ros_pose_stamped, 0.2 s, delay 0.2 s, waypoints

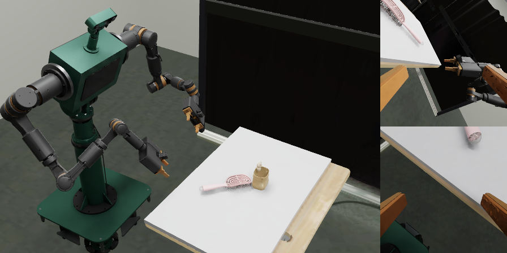R 573 -117 86, 51 35 -79, 57 -82 1, 72. L 539 177 132, 46 -89 0, -46 -24 85, 72. Base. Camera 1393 -1328 1306, -41 71 -56, 87 50 0
right_pose: {position: {x: 0.5727, y: -0.1165, z: 0.0862}, orientation: {x: -0.902, y: -0.284, z: -0.312, w: 0.095}}
right_gripper: {position: 0.0720}
left_pose: {position: {x: 0.5390, y: 0.1773, z: 0.1322}, orientation: {x: 0.705, y: -0.023, z: 0.348, w: 0.617}}
left_gripper: {position: 0.0719}
base: {forward: 0.0000, left: 0.0000, turn_left: 0.000}

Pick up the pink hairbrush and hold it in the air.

right_pose: {position: {x: 0.5728, y: -0.1164, z: 0.0865}, orientation: {x: -0.902, y: -0.282, z: -0.312, w: 0.099}}
left_pose: {position: {x: 0.5389, y: 0.1771, z: 0.1321}, orientation: {x: 0.706, y: -0.024, z: 0.348, w: 0.617}}
base: {forward: 0.0269, left: -0.0138, turn_left: 0.029}
